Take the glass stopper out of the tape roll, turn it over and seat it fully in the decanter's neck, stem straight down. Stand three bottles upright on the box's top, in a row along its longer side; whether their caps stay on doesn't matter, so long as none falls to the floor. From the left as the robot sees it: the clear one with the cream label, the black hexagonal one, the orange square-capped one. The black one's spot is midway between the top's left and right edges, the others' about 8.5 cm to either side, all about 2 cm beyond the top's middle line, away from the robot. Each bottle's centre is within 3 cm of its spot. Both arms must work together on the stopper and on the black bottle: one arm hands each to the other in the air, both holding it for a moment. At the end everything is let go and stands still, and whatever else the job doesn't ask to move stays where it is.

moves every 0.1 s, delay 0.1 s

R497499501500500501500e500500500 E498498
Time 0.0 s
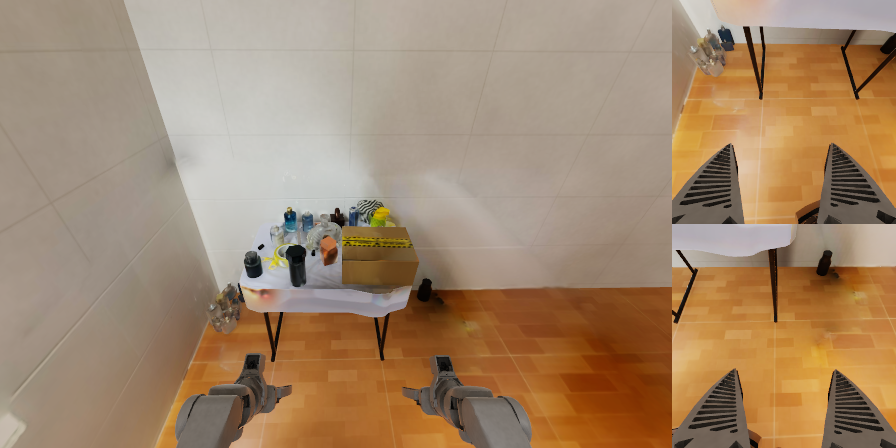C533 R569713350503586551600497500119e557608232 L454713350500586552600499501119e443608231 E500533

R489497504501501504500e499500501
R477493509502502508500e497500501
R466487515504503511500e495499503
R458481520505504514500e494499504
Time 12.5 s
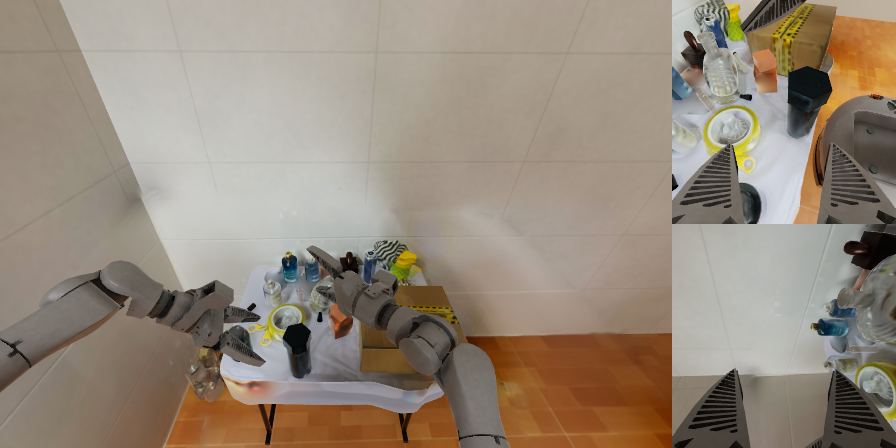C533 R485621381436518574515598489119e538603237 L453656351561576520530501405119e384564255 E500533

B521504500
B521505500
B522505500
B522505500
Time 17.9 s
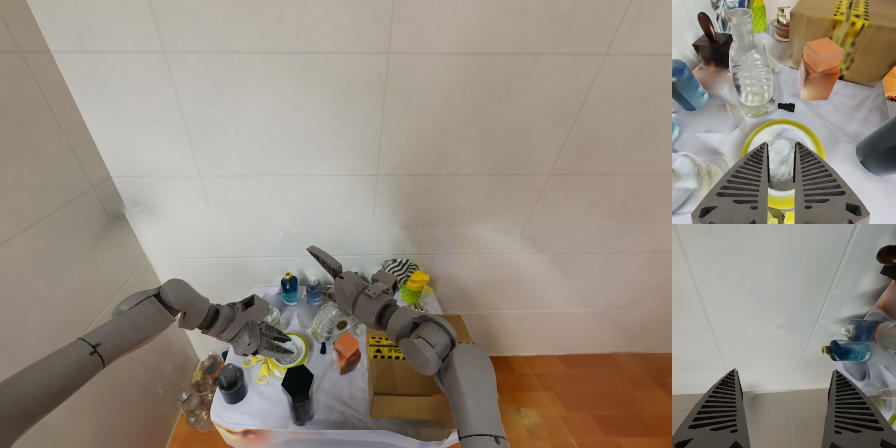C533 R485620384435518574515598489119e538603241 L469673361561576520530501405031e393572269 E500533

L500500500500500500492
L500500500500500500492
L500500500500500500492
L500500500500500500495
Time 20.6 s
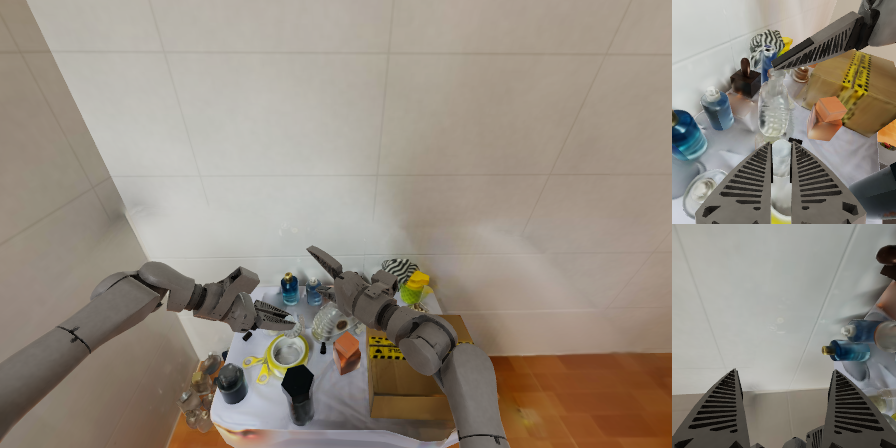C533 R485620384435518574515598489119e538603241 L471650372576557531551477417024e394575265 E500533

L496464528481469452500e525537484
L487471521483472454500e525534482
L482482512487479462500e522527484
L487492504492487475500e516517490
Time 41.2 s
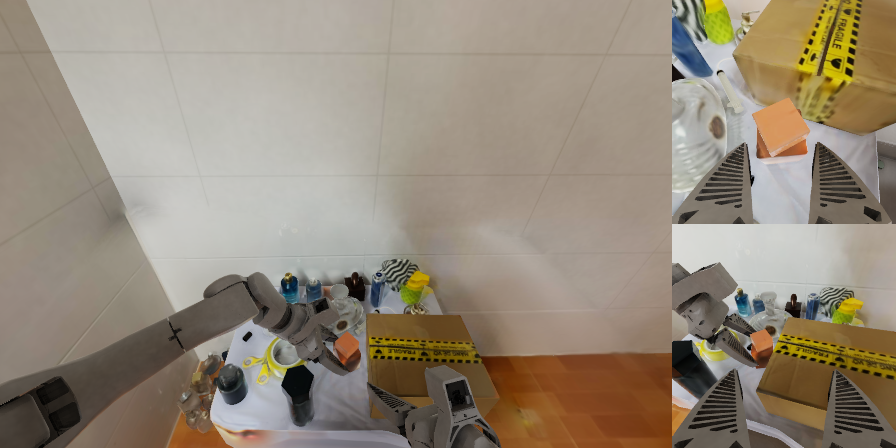C533 R532641323480561577597502524119e606577196 L504672354552584516528501404081e405576283 E500533

L502500499500500500486
L501500500500500500486
L501500500500500500486
L501500500500500500493
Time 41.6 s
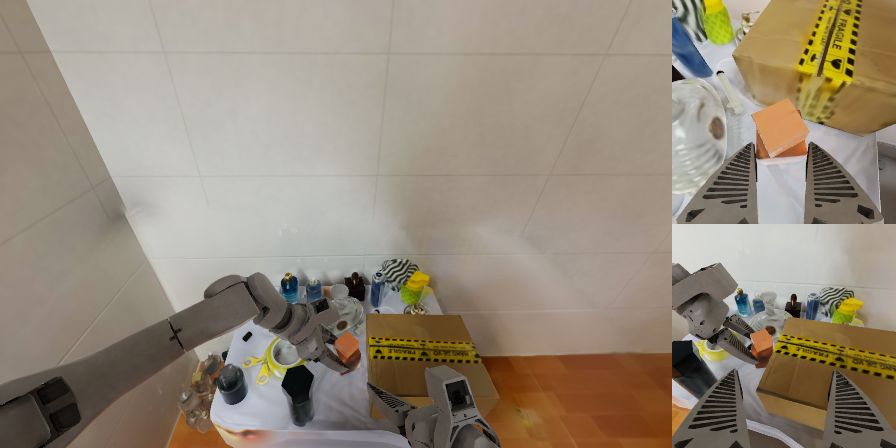C533 R532641323480561577597502524119e606577196 L504672354552584516528501404068e405576283 E500533

L500500500500500500493
L500494500500500500493
L500488500
L500483501
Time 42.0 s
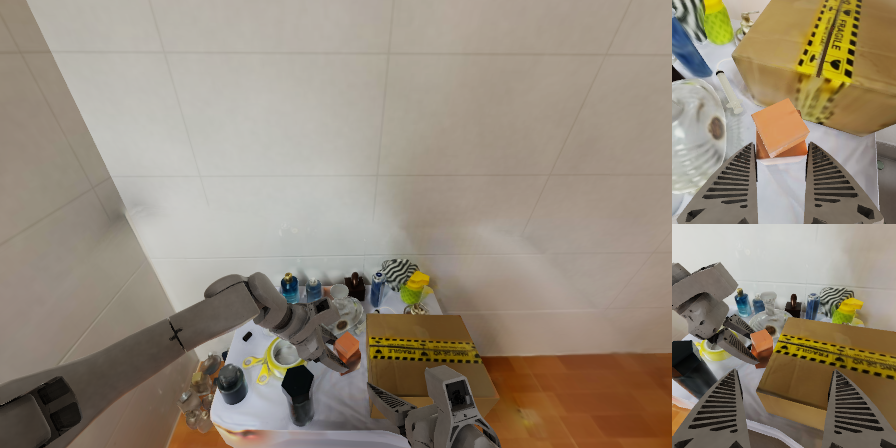C533 R532641323480561577597502524119e606577196 L504670354552584516528501404068e405576283 E500533

L500483500
L500487500
L501493499
L501496499
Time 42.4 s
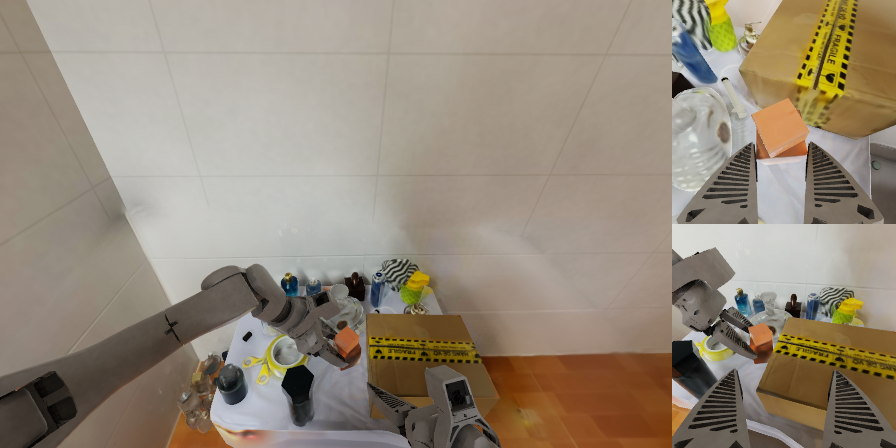C533 R532641323480561577597502524119e606577196 L504666354552584517528501404068e404575284 E500533

L501497500
L501498500
L500498500
L500498499
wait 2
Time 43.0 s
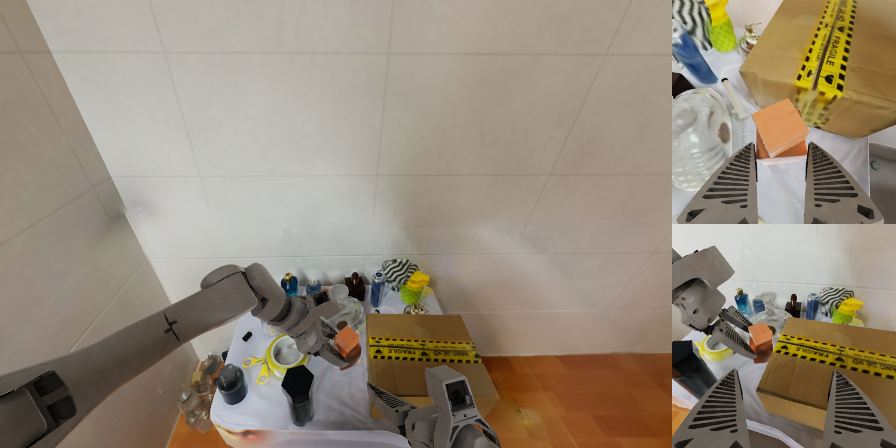C533 R532641323480561577597502524119e606577196 L504666354552584516528501404068e403573284 E500533

hold
L500469514502498498490e494489505
L497413533505497496490e485467513
L493400536507497497490e483461515
L494444520505499499490e490477507
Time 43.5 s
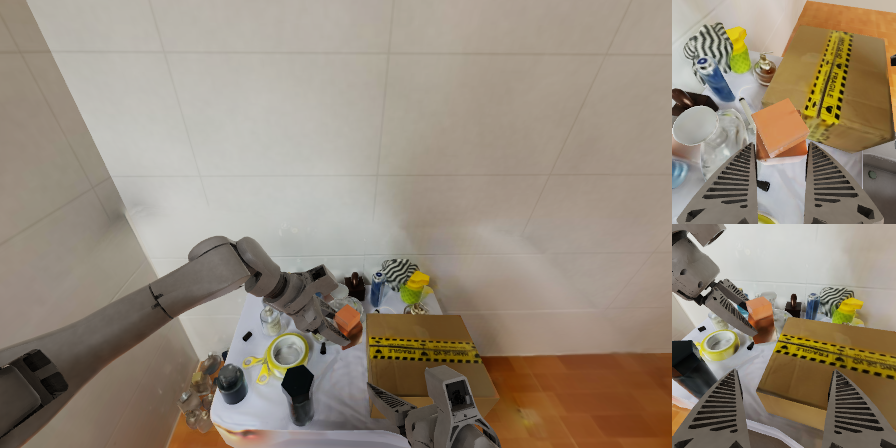C533 R532641323480561577597502524119e606577196 L504639363556580521531504405067e400568287 E500533

L496487505
L498500500
hold
hold
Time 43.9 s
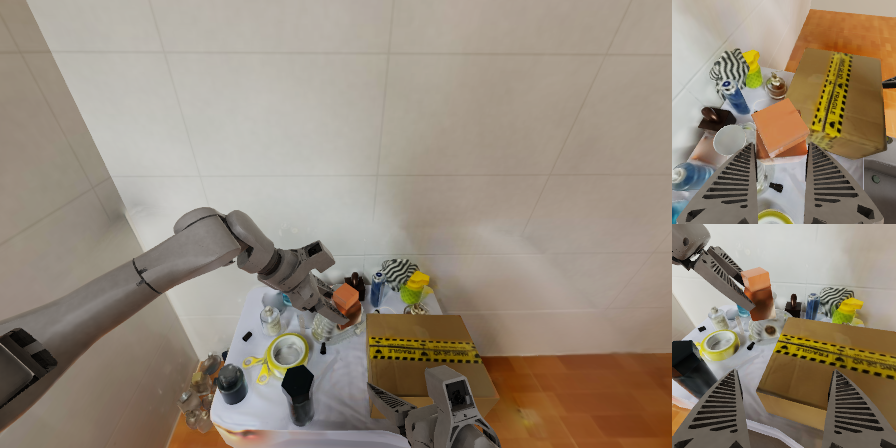C533 R532641323480561577597502524119e606577196 L503636364556580523531505405067e399563289 E500533

L502500501e501501500
L513500502500499498490e506502505
L528499504499498496490e512504511
L542498506498498494490e519505517
L553495506498498494490e526504523
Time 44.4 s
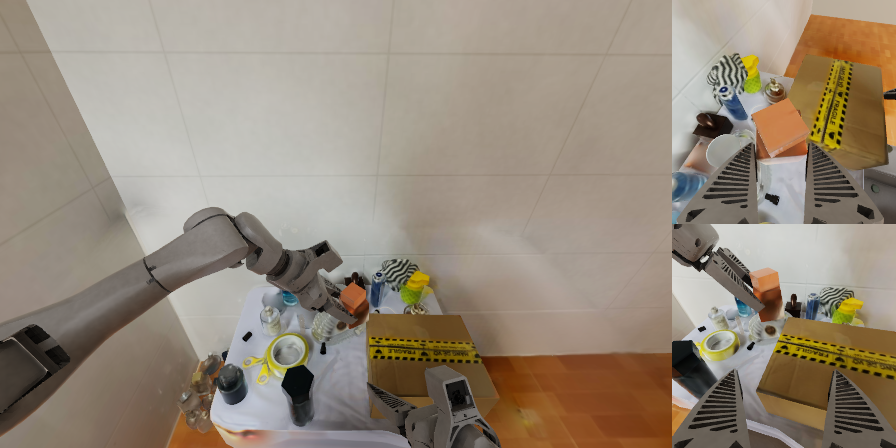C533 R532641323480561577597502524119e606577196 L515636365559577522534501406067e405564294 E500533

L561493504498499494490e532502526
L567492501498499495490e537500529
L570492498498499496490e542496530
L570491493498500498490e545492530
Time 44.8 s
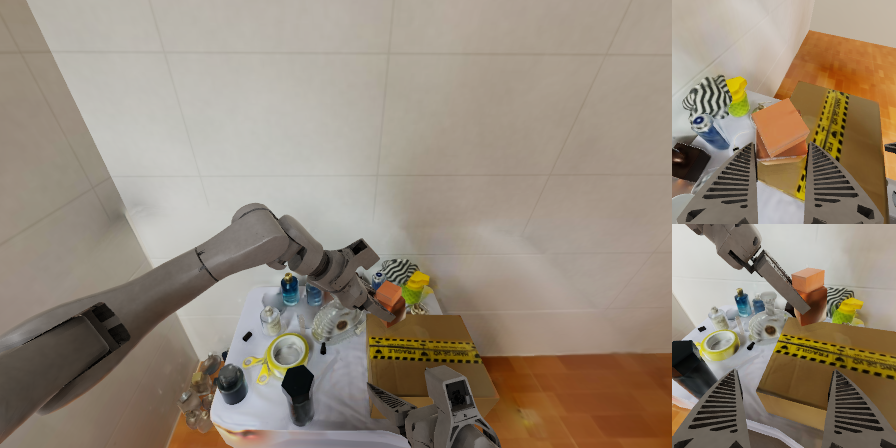C533 R532641323480561577597502524119e606577196 L538635364563575520535495407067e417564303 E500533

L566492489498500500490e548488528
L561493484499501503490e549485525
L553495482500501505490e549482522
L546496481501502505490e546480517
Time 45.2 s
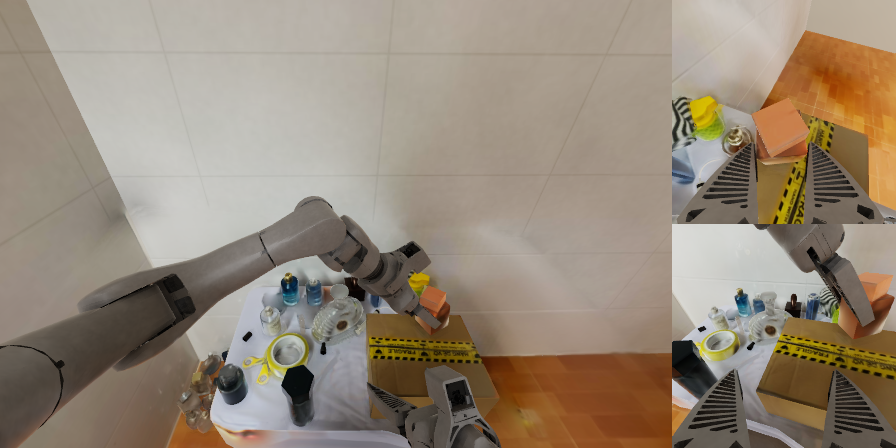C533 R532641323480561577597502524119e606577196 L562635357561577518535494407067e435559312 E500533

L537497483502502506490e542480513
L529497486503501507490e538481510
L521498488503501506490e532483506
L514499491502501505490e523487504
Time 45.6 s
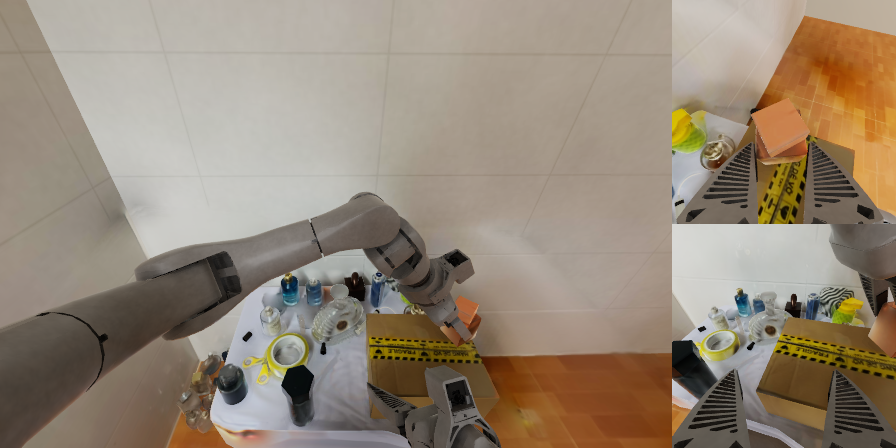C533 R532641323480561577597502524119e606577196 L573635350554582519534499406067e449553317 E500533

L508499496502501503490e514492502
L504499499e506497500
hold
hold
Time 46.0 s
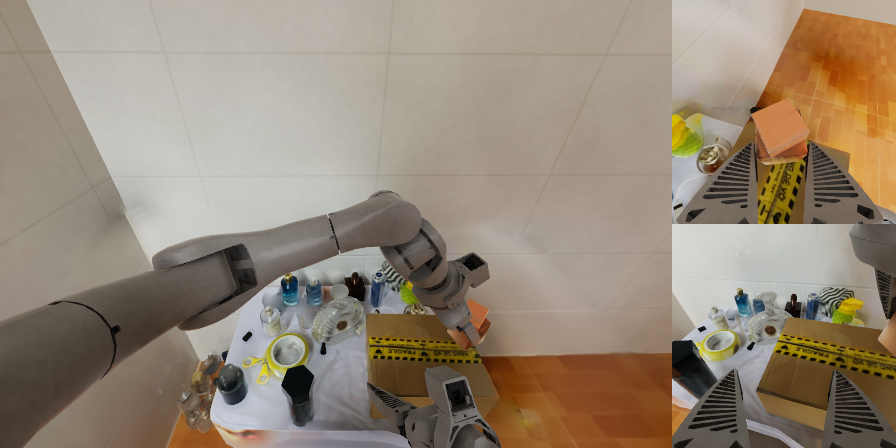C533 R532641323480561577597502524119e606577196 L575635349552583519533501406067e453551317 E500533

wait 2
L498506500
L497512499
L497516497500501500490e496494502
L498511498e497490503
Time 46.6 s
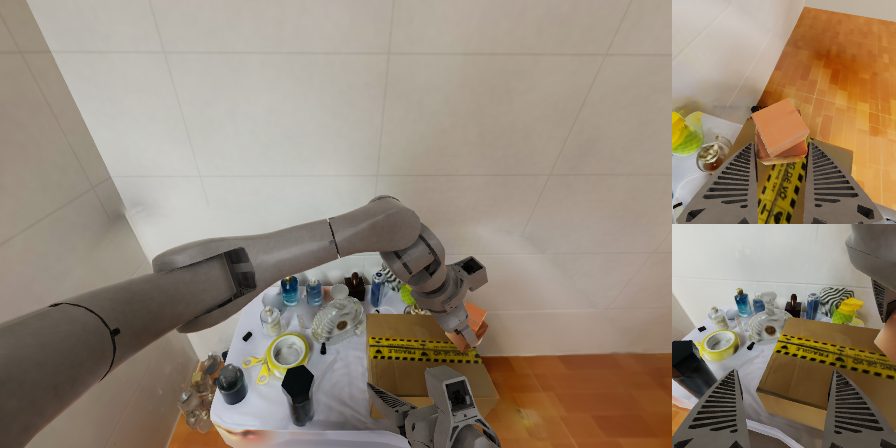C533 R532641323480561577597502524119e606577196 L574640348551584519532502405067e453551317 E500533

L500501503
L501501502
L500504499
L500504500
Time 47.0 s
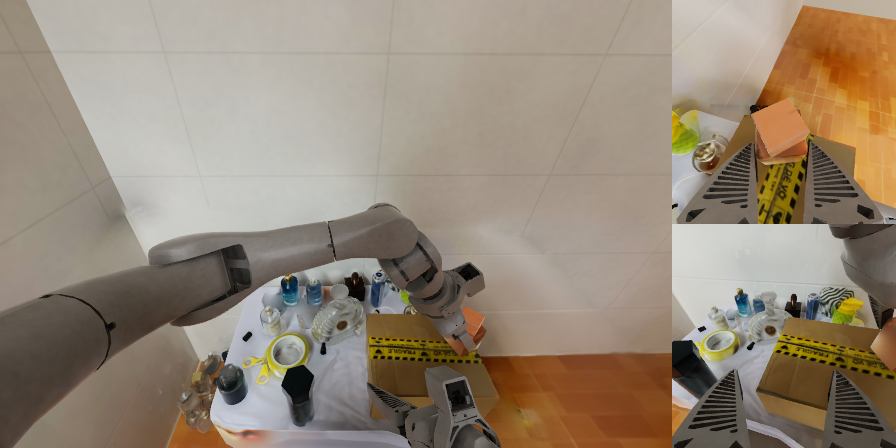C533 R532641323480561577597502524119e606577196 L574640349552583519532502405067e453549318 E500533

L500503501500500500518e500493502
L500502500500500500518e500493502
L499500501500500500513
hold
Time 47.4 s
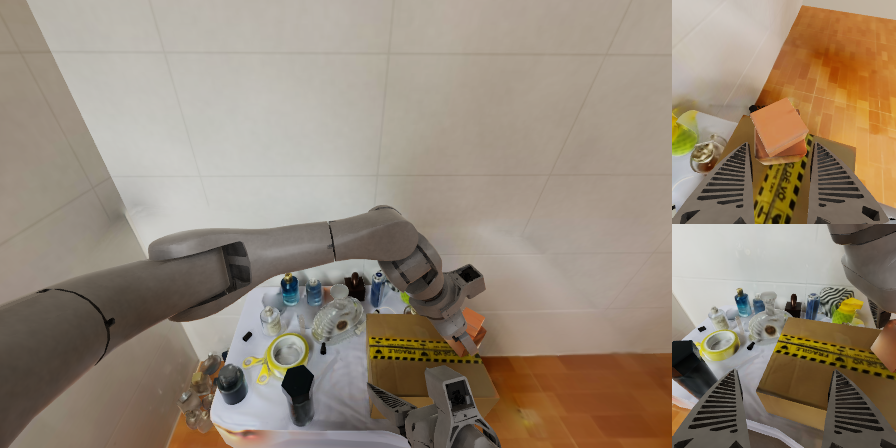C533 R532641323480561577597502524119e606577196 L575641349552583519532502405082e453548318 E500533

hold
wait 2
L496495498
L493490497
L491487498
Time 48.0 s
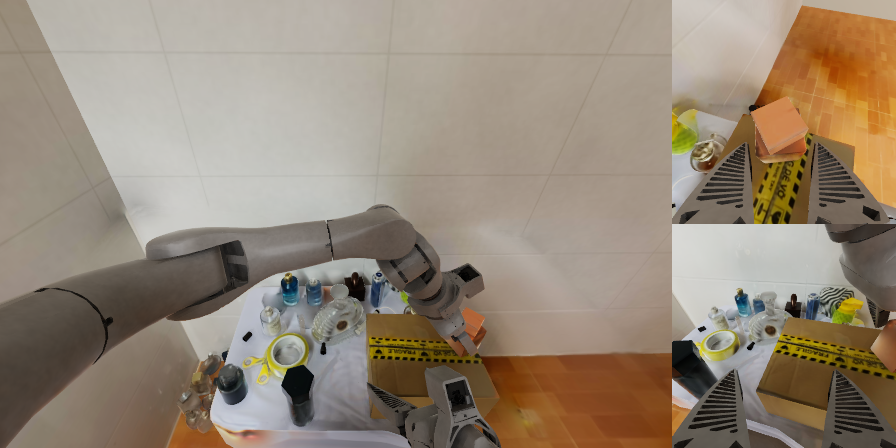C533 R532641323480561577597502524119e606577196 L573639348552583519532502405082e452547319 E500533

L491487498
L491487499e491486503
L491487499e491484504
L494487503
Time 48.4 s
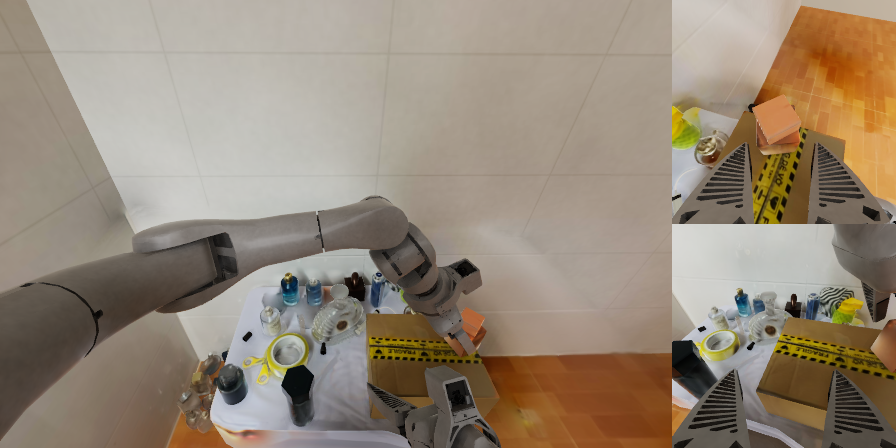C533 R532641323480561577597502524119e606577196 L570635347552584518531501405082e448544319 E500533

L494488501
L493488499
L491487498e491486502
L491487498e491483502
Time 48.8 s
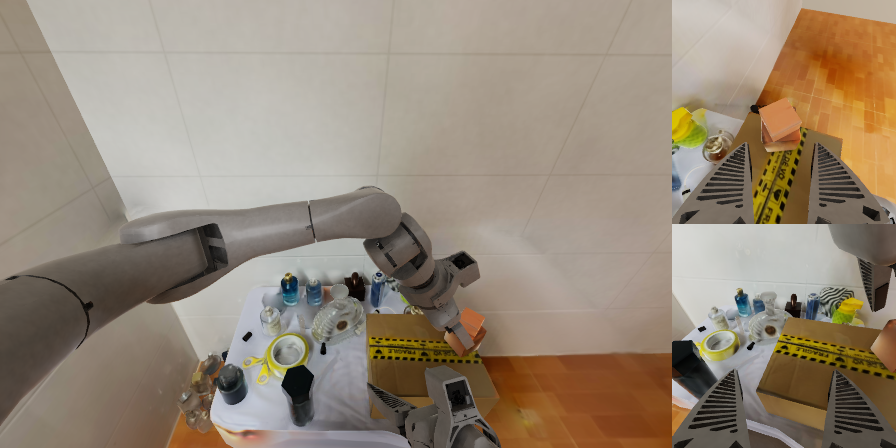C533 R532641323480561577597502524119e606577196 L567631345552584518531501405082e445541320 E500533

L492485502
L494489501
L497494501
L498498501e499494500
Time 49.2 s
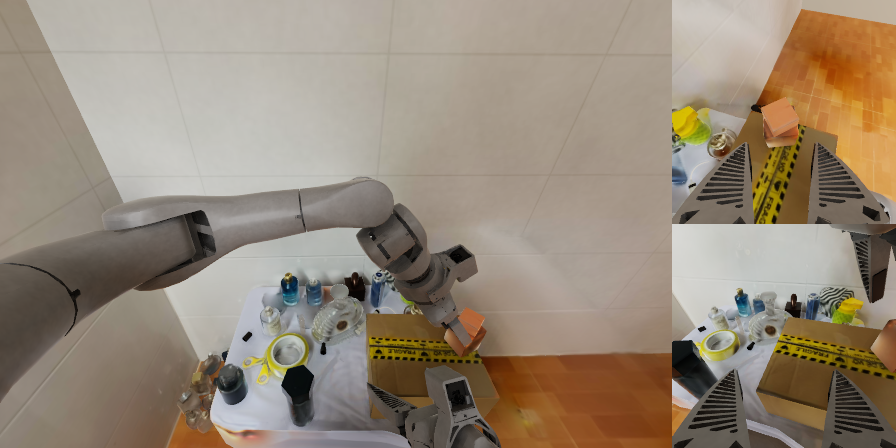C533 R532641323480561577597502524119e606577196 L565627346552583519532502405082e443537321 E500533

hold
L500498500
hold
hold
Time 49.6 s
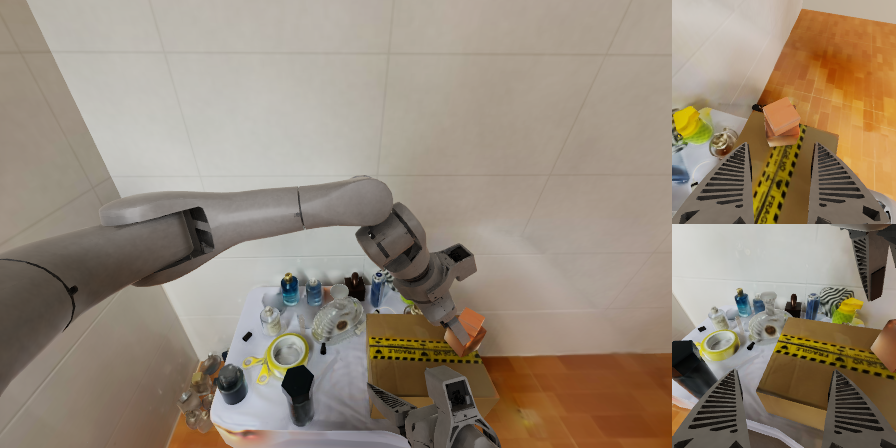C533 R532641323480561577597502524119e606577196 L565627346552583519532502405082e442536321 E500533

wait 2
L501499501500499499500e498502499
L505497503497498495500e493507498
L510494505494496490500e486516496
L511493513493493486500e479524492
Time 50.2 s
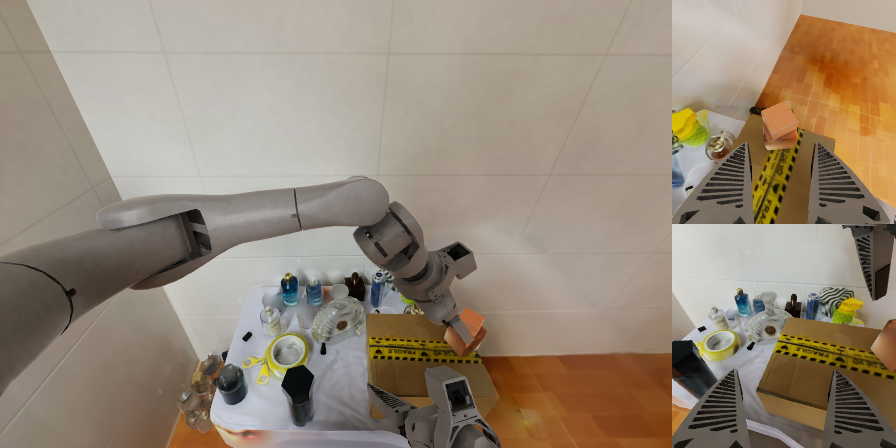C533 R532641323480561577597502524119e606577196 L568624346557580517534496406082e439540319 E500533

L509492519491491482500e473531488
L503490527491489479500e467536482
L491490536492488478500e462540476
L477492541494488477500e459541469
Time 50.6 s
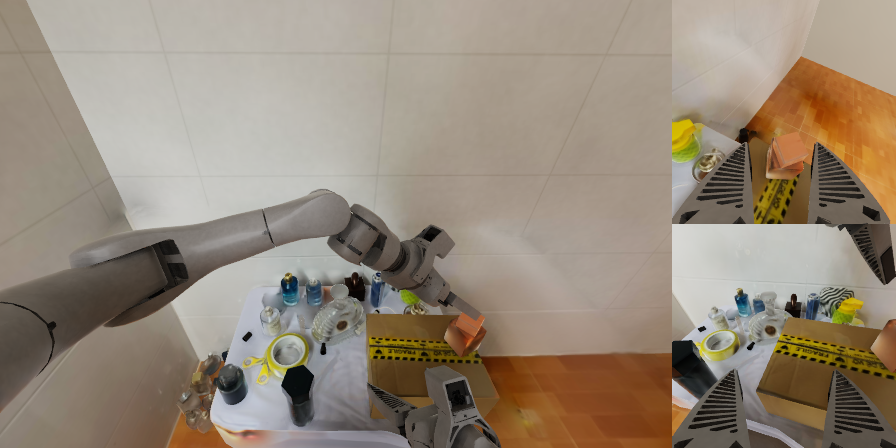C533 R532641323480561577597502524119e606577196 L570617358576562518542474413083e427552313 E500533

L461497544497488478500e456539462
L443503543501488481500e455535455
L428508535504490484500e455530450
L417515521507493489500e456523445
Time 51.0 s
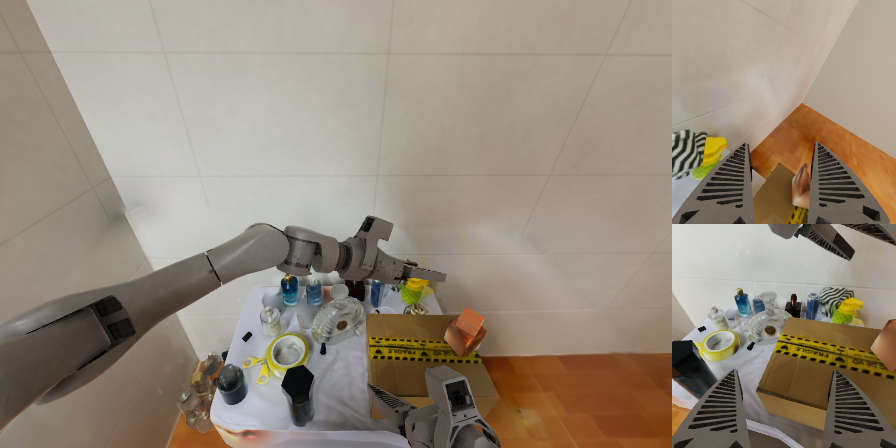C533 R532641323480561577597502524119e606577196 L550612376588536532545463419083e410564297 E500533

L411522505509496494500e458514444
L412527486511500499500e461505444
L416530469512505504500e465497446
L424533452511509508500e469489450
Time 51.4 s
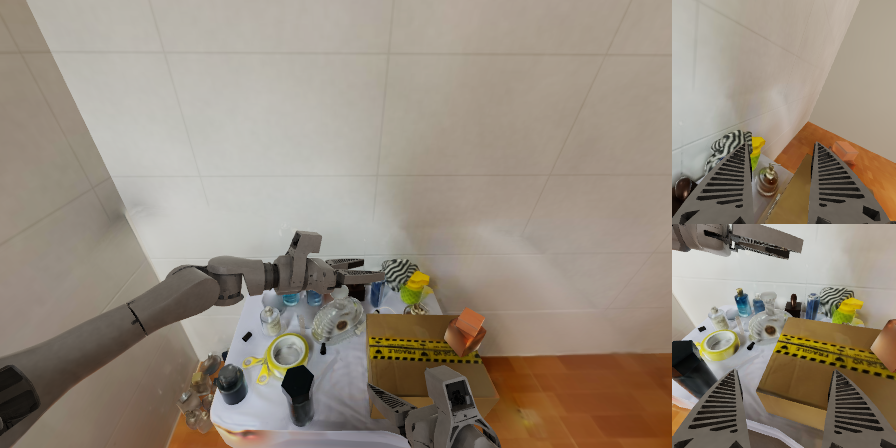C533 R532641323480561577597502524119e606577196 L512618373590526536542479412083e393566274 E500533

L432536439510513511500e473483455
L441536430508516513500e477479462
L448535427506518514500e482477469
L456534427504518514500e486477476
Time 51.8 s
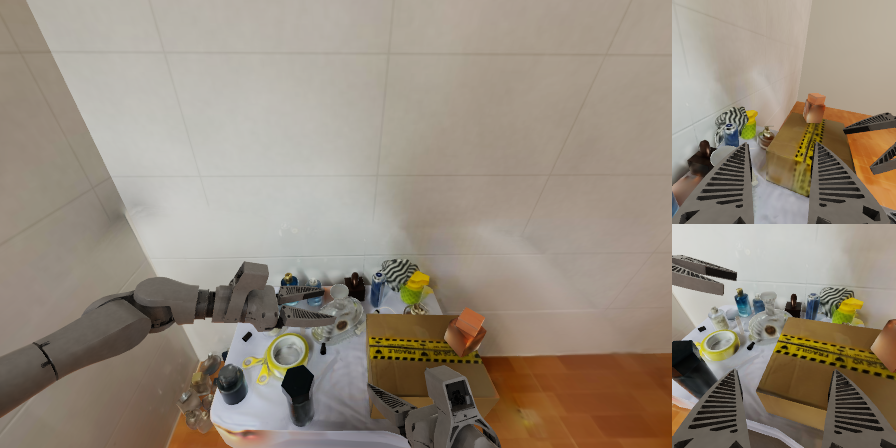C533 R532641323480561577597502524119e606577196 L489629347590538519522496403083e384559260 E500533

L462529434502517512500e489478482
L469524442501515510500e493482487
L475519458501512508500e495486491
L485513473500507506500e497492495
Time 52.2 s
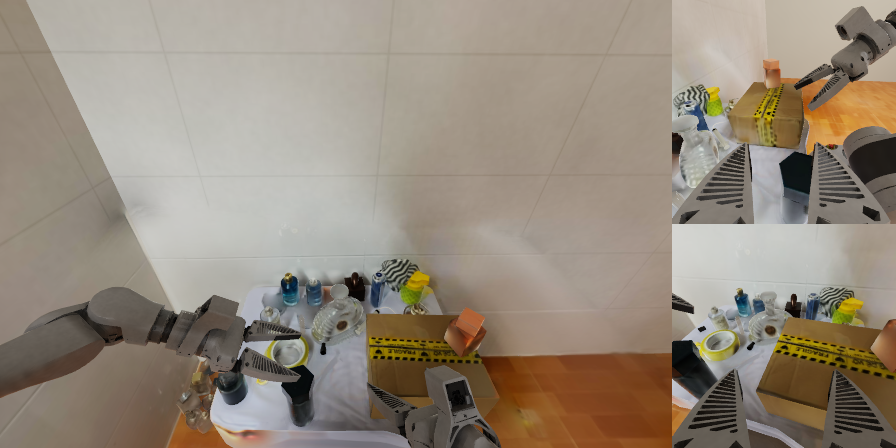C533 R532641323480561577597502524119e606577196 L479637328588548504504500400083e381553255 E500533

L492506489500503503500e499496497
L498504494
L498503498
L499502499
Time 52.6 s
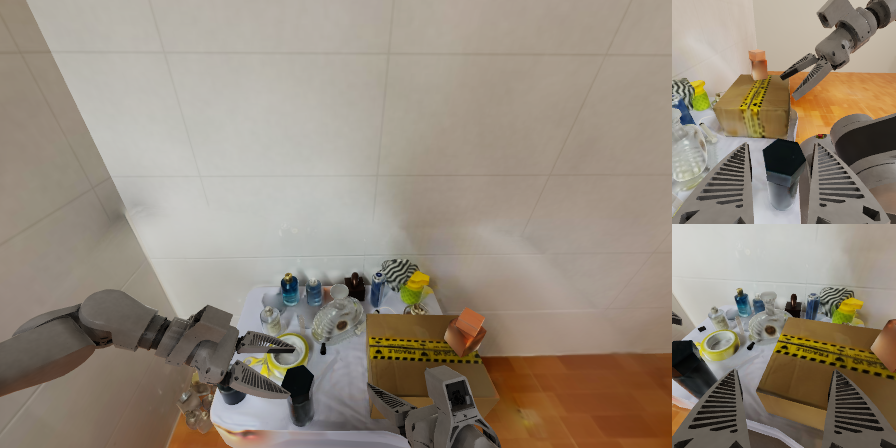C533 R532641323480561577597502524119e606577196 L477638326586550502502500400083e380552255 E500533

L499502499
L499502499
hold
hold
hold
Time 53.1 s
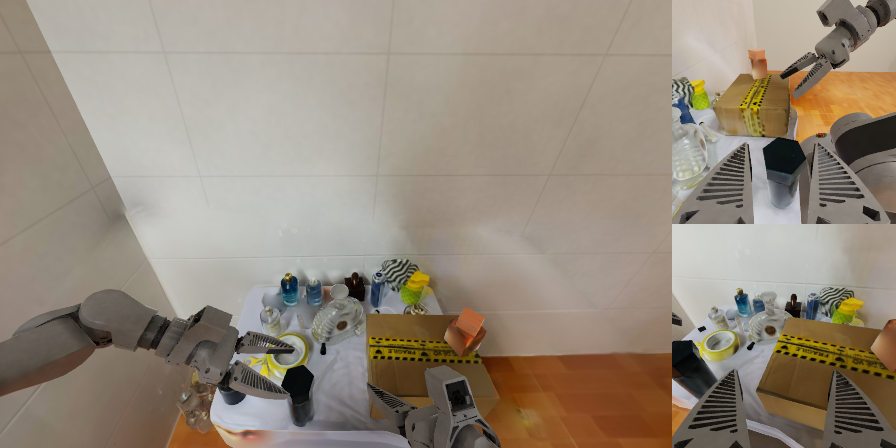C533 R532641323480561577597502524119e606577196 L477638325586551502502500400083e380552255 E500533

L490513498500500505500e500498500
L470537497501502514500e499496501
L464542498501502516500e499495502
L479520501500500508500e499496501
L494503502
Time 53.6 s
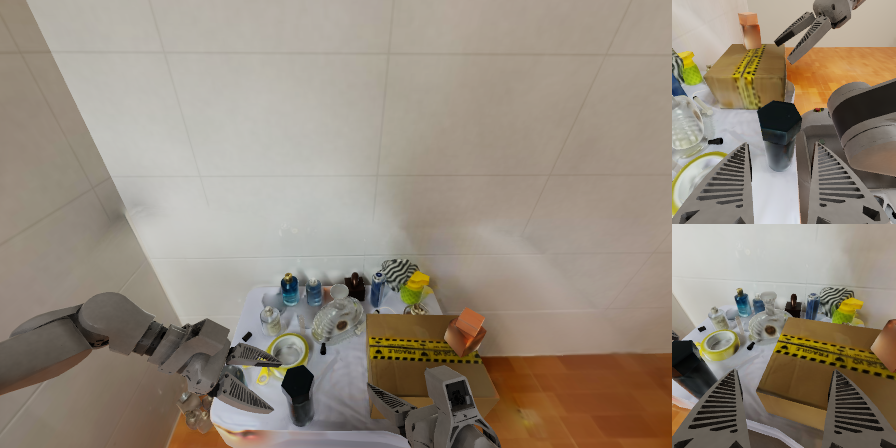C533 R532641323480561577597502524119e606577196 L467650324577563500499501400083e380551255 E500533

L498500502
hold
hold
L504504501
L508507501
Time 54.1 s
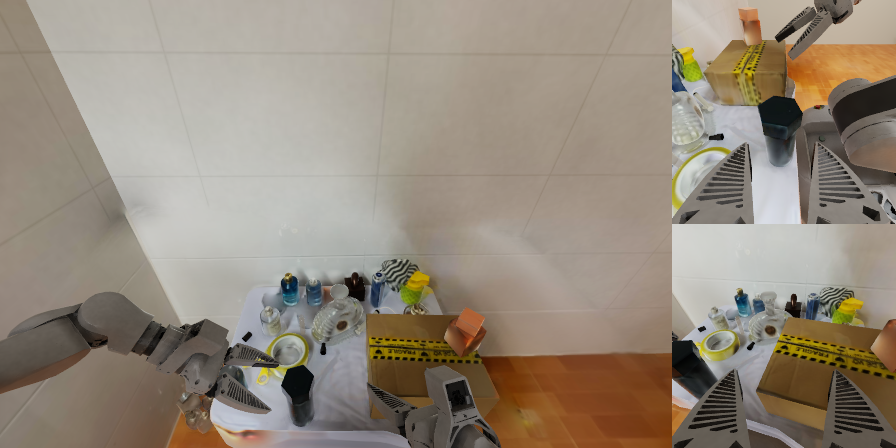C533 R532641323480561577597502524119e606577196 L467651324577564500500501400083e380552255 E500533

L512509501
L513508501
L513508501
L512507501
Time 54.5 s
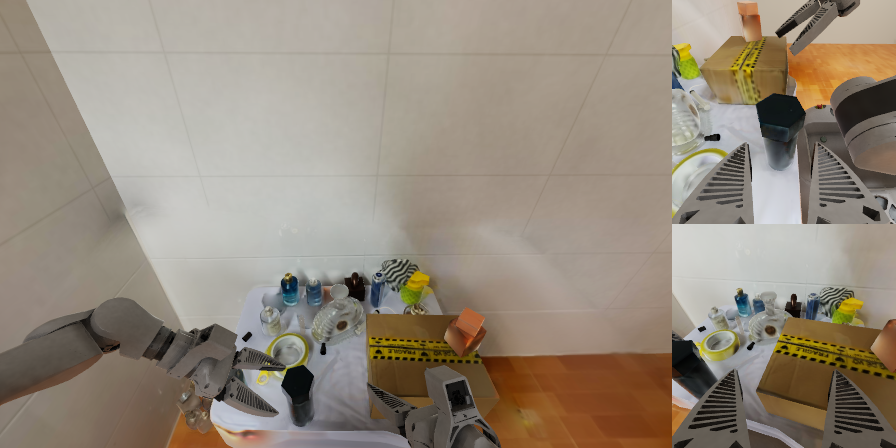C533 R532641323480561577597502524119e606577196 L471655324577564500500501400083e381555256 E500533

L512507502
L512508501
L513508501
L512508501
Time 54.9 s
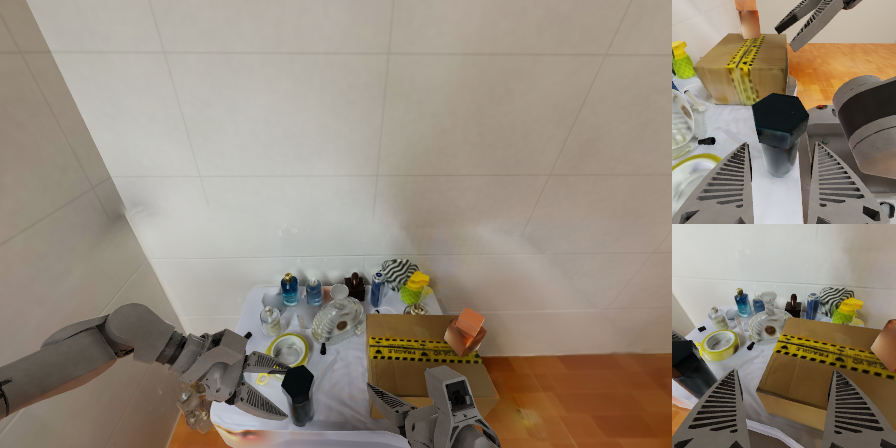C533 R532641323480561577597502524119e606577196 L475659324577564500500501400083e383559257 E500533

L511507502
L510506502
L509506502
L508506501
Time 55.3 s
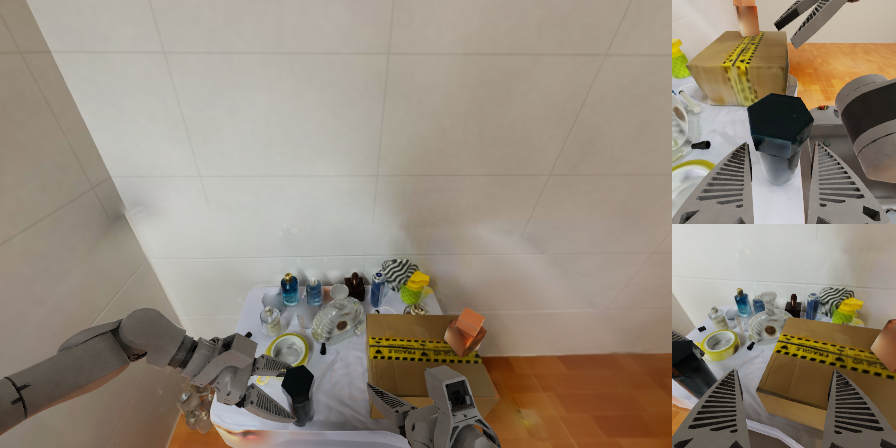C533 R532641323480561577597502524119e606577196 L479662324577564500500501400083e384563257 E500533

L507505501
L505505501
L503503501500500500493
L501501501500500500493
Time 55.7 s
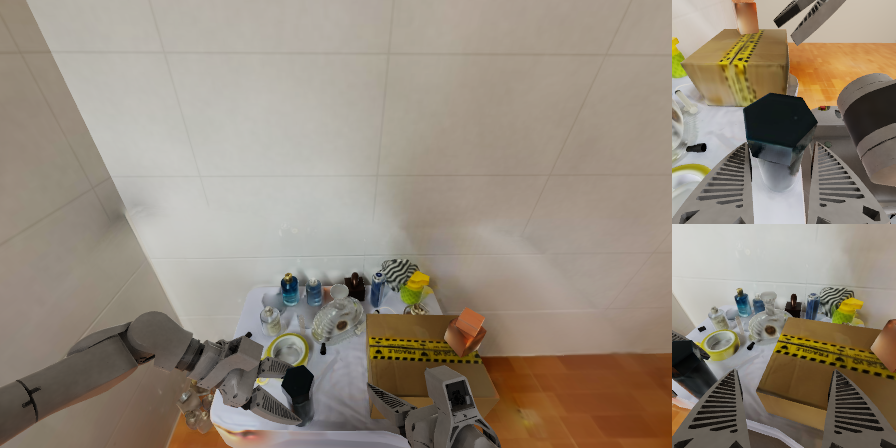C533 R532641323480561577597502524119e606577196 L481663324577564500500501400080e385564258 E500533

L500500501500500501486
L500500500500500501486
L501500500501500500486
L500500500500500500486
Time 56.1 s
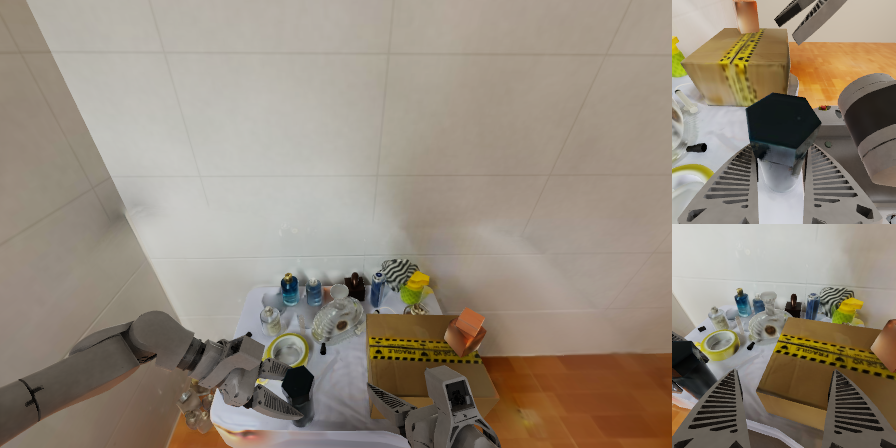C533 R532641323480561577597502524119e606577196 L482663325577564500500501400065e385565258 E500533

L500500500500500500493
L499500500500500500493
L500494500500500500493
L500488500
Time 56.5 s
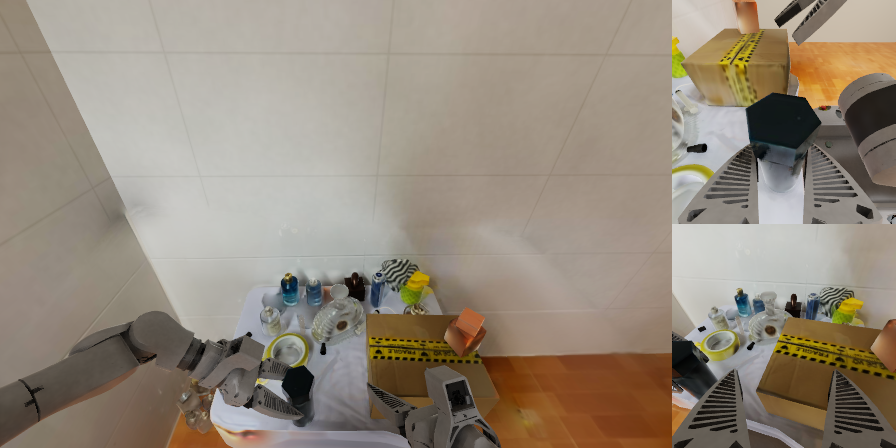C533 R532641323480561577597502524119e606577196 L481663324577564500500501400065e385564258 E500533

L501483500
L501483499
L501487499
L502493499
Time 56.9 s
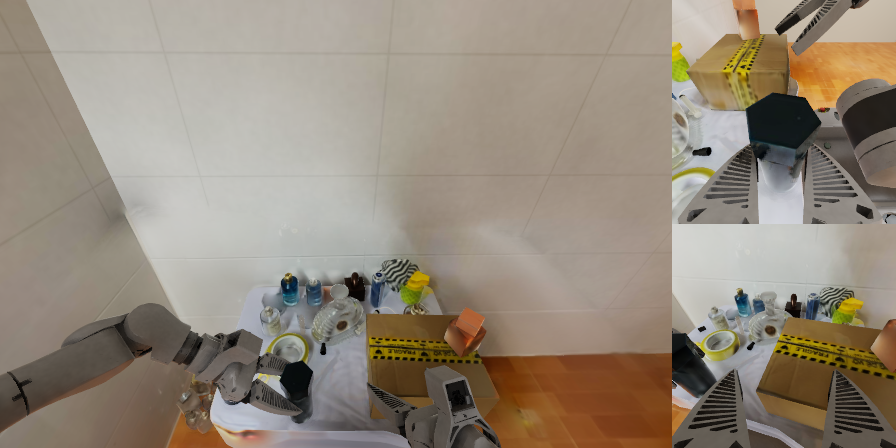C533 R532641323480561577597502524119e606577196 L481658324577564500499501400065e384561257 E500533

L502497500
L502497501
L502497501
L502497501
L502497501
L501498501
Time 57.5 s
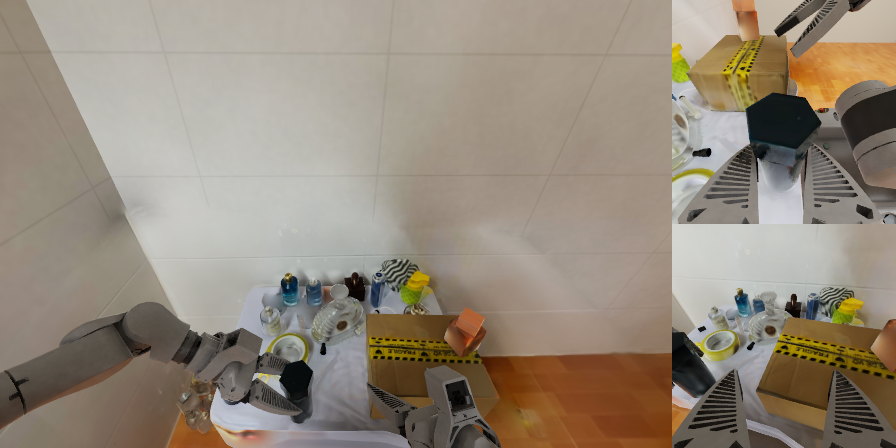C533 R532641323480561577597502524119e606577196 L481657324577564500500501400065e383560257 E500533

L501498501
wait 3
R506500510503503500500e497503500
R519500532509509500500e488512501
R532497556516515501500e477524504
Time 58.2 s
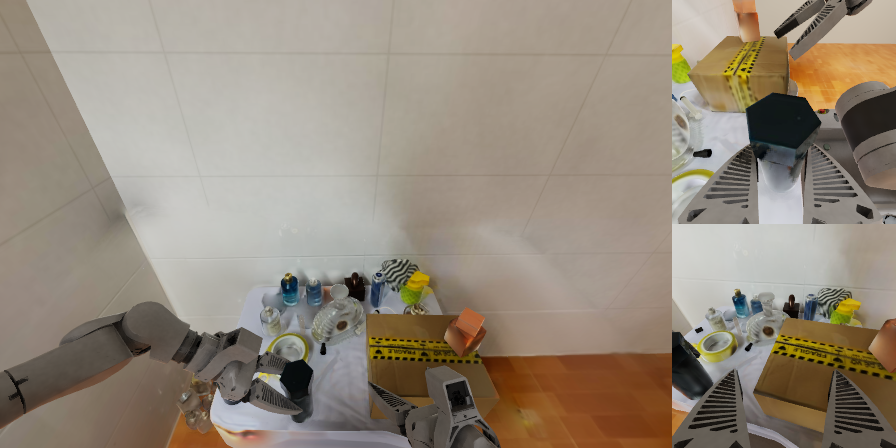C533 R535642327484557581598500520119e603580197 L481657324577564500500501400065e383560257 E500533

R533490565521516501500e469531509
R522483560523514501500e466532512
R507480546520509502500e469528514
R500483530514505502500e479518511
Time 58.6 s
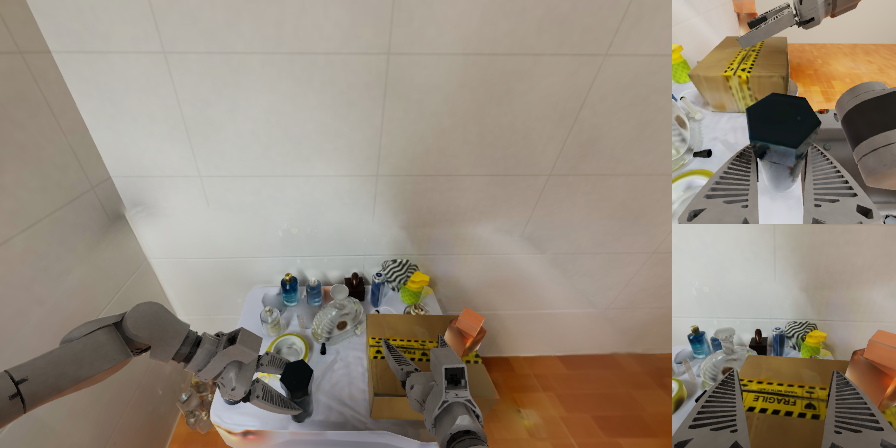C533 R544638349500531595600498501119e594588199 L481657324577564500500501400065e383560257 E500533

R498490514506502501500e490509506
R499496505
R499497502
R500497502
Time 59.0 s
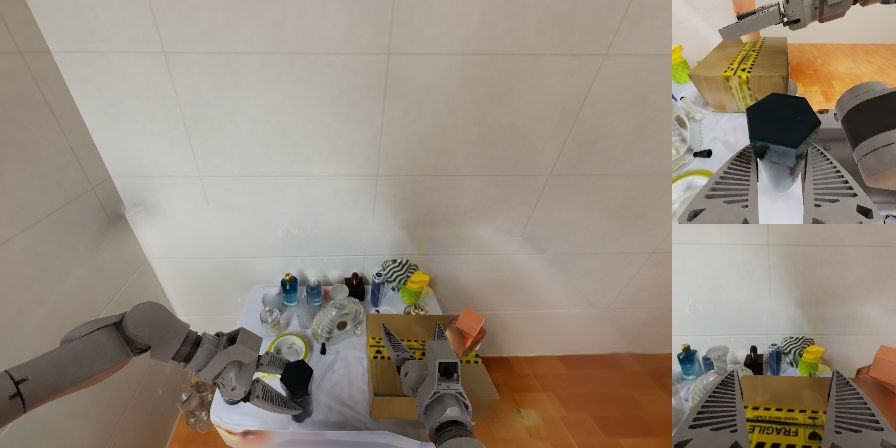C533 R544636353501527596600499499119e590592201 L481657324577564500500501400065e383560257 E500533

R500498501
R500498501
R500498501
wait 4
L505496507501499500490e501501502
L517487528502495498490e504506509
L532474552502491496490e509512519
